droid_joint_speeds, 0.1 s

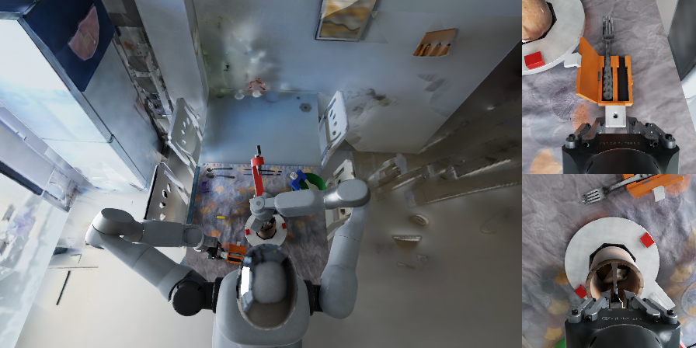R joints 33 75 -85 109 2 -29 -69, 382 -16 144, 18 -7 -98, 46 89 2, 20. L joints 136 30 -44 -121 -38 11 17, 235 195 18, -5 -40 -91, -99 13 -1, 30. Camera -87 26 1425, 50 -1 -87, 3 -100 2

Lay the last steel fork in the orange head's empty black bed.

[-0.02, 0.00, -0.02, -0.01, -0.02, 0.00, 0.01, 0.79, 0.00, 0.00, 0.00, 0.00, 0.00, 0.00, 0.00, 1.00]
